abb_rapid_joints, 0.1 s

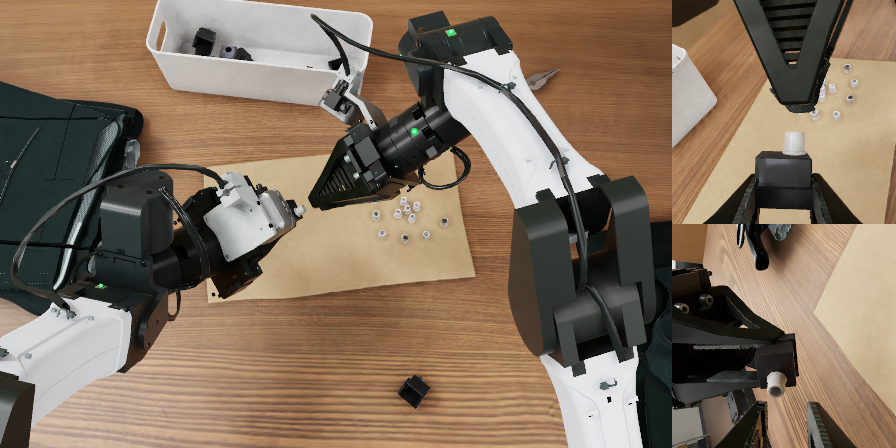R joints 18 141 124 -81 -59 -21, 390 25 143, -33 79 -51, 37 -39 -84, 22. L joints -13 94 38 22 34 38, 373 75 127, 56 -69 -46, -83 -50 -26, 25. Camera 6 -7 910, 42 2 -91, 1 -100 -2
T_ROB_R: MoveAbsJ [18.3,141.3,124.1,-81.0,-59.1,-20.7], vmax, fine, tool0;
T_ROB_R: g_MoveTo 22.3;
T_ROB_L: MoveAbsJ [-13.0,94.2,37.9,22.0,34.0,37.9], vmax, fine, tool0;
T_ROB_L: g_MoveTo 25.5;

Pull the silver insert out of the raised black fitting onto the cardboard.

T_ROB_R: MoveAbsJ [18.3,140.8,124.4,-81.0,-59.2,-20.7], vmax, fine, tool0;
T_ROB_R: g_MoveTo 23.3;
T_ROB_L: g_MoveTo 0.6;
